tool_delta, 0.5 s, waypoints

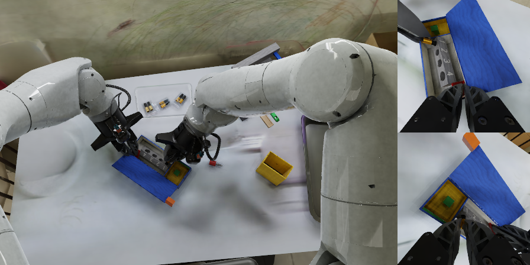R -60 818 231, -45 84 -30, -87 -48 -4, 7. L -164 837 250, 32 86 -40, -78 0 -63, 0. Camera 864, 2 94 35, 100 -2 0

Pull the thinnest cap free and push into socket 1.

R502500507500500500493
